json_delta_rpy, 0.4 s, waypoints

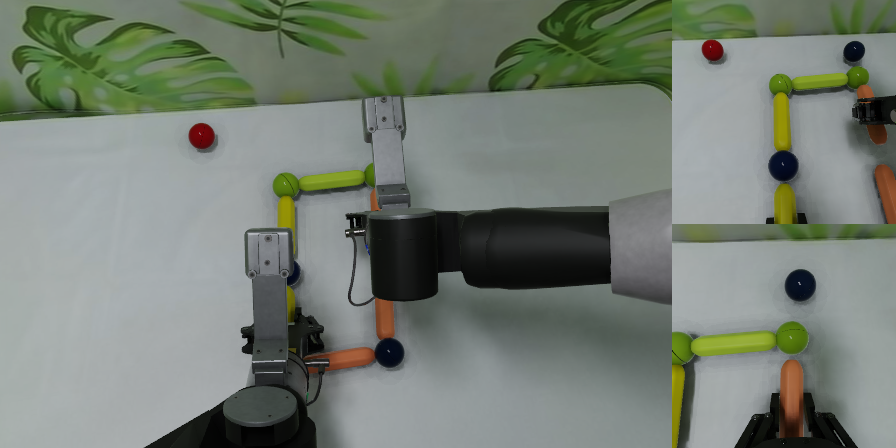R 483 -59 32, 52 -5 -86, -10 -99 0, 22. L 369 72 33, 63 -7 -77, -10 -99 1, 21. Camera 115 49 830, 42 -6 -91, -14 -99 0

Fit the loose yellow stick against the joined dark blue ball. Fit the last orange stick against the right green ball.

{"right": {"position": {"x": 1.4, "y": -0.7, "z": -16.2}, "rotation": {"roll": -0.1, "pitch": 0.2, "yaw": 0.0}, "grip": 0.27}, "left": {"position": {"x": 0.7, "y": -0.7, "z": -16.1}, "rotation": {"roll": 0.2, "pitch": 0.7, "yaw": -0.4}, "grip": 0.27}}
